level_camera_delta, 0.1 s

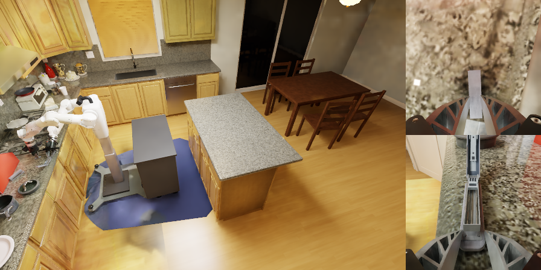R -1517 1436 1389, 12 50 -86, -99 0 -14, 27. L -1637 1429 1391, -10 99 -5, -48 -1 88, 11. Camera 1444, 0 64 77, 100 0 0

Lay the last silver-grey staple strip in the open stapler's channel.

R501502501500500500473 L500487500500500500493
